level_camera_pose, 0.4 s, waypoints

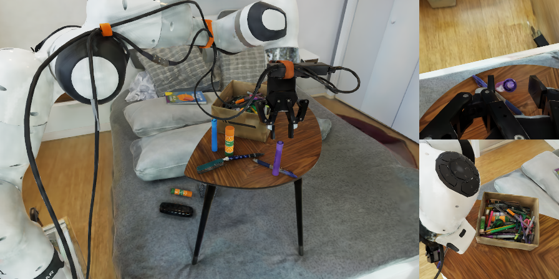R 184 417 598, 2 87 -48, -100 -2 -8, 42. Camera 557, -1 58 81, 100 2 0
R546604400502587452400498492042

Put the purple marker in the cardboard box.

R545615399504588453400500492042
